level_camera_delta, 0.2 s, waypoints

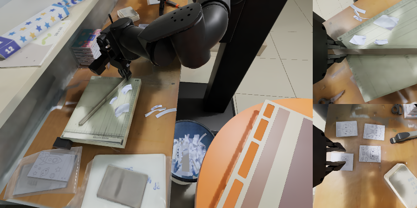R -3 523 1090, -12 99 -9, 14 11 98, 34. L -183 529 524, 6 100 2, -82 4 57, 17. Camera 620, -6 83 56, 100 7 0

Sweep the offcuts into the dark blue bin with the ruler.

R500500500499500499501 L499501500500500500495
